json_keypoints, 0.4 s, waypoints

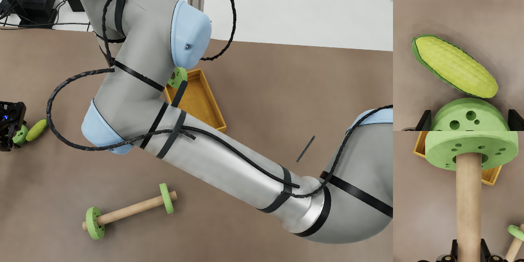R 542 102 309, 0 0 -100, -71 -70 0, 27. L 529 554 5, 0 0 -100, -100 -7 0, 87. Camera 227 -29 834, 39 -2 -92, 4 -100 4
{"right": {"points": [541.7, 102.4, 429.2, 558.4, 118.5, 309.1, 525.0, 85.8, 309.2]}, "left": {"points": [528.8, 553.7, 125.1, 475.7, 549.8, 4.9, 582.7, 557.5, 5.3]}}

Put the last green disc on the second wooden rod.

{"right": {"points": [541.2, 102.4, 429.6, 551.1, 111.9, 309.6, 531.2, 92.5, 309.6]}, "left": {"points": [529.6, 553.6, 125.1, 488.5, 550.7, 5.2, 569.9, 556.6, 5.0]}}
